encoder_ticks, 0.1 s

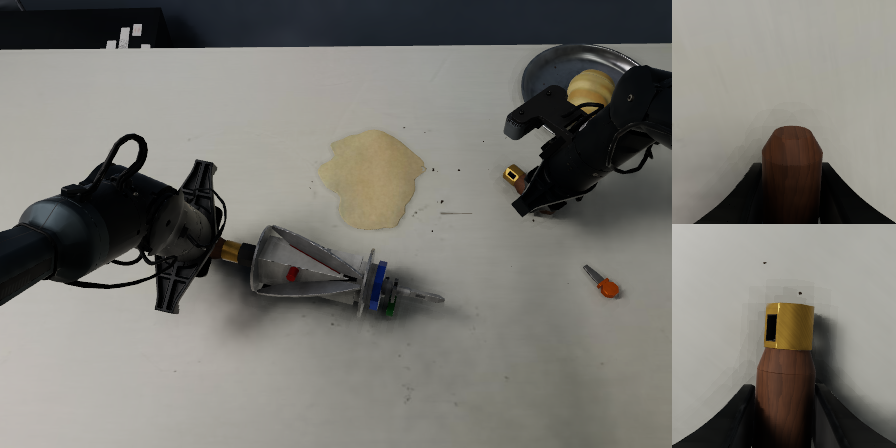R joints 12 129 -89 15 48 -45, 459 -242 18, 16 16 -97, 60 -80 -3, 28. L joints -12 110 -61 5 27 -100, 382 174 36, 33 -5 -94, 91 -24 33, 28. Camera 66 22 640, 49 -1 -87, -1 -100 0
2183,3515,1038,2224,2589,1542,28,1914,3296,1351,2104,2361,909,28

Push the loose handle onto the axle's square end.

2182,3494,1036,2225,2612,1539,0,1913,3297,1351,2106,2366,908,0
